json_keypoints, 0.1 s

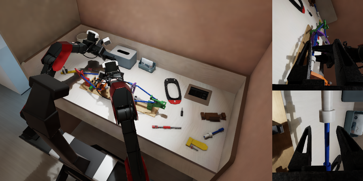R 413 57 91, 64 35 -68, 72 4 70, 36. L 488 139 165, 9 -99 -12, -45 -15 88, 30. Camera -192 -428 854, 57 35 -74, 52 -85 0
{"right": {"points": [335.4, 15.5, 173.2, 392.6, 55.8, 71.8, 432.6, 58.3, 110.8]}, "left": {"points": [477.2, 257.5, 179.8, 476.7, 135.2, 186.9, 498.9, 142.6, 143.2]}}

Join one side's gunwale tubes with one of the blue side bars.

{"right": {"points": [336.1, 12.1, 175.5, 394.0, 53.1, 74.7, 434.3, 55.3, 114.8]}, "left": {"points": [477.2, 257.6, 179.8, 476.8, 135.3, 186.9, 499.0, 142.7, 143.1]}}
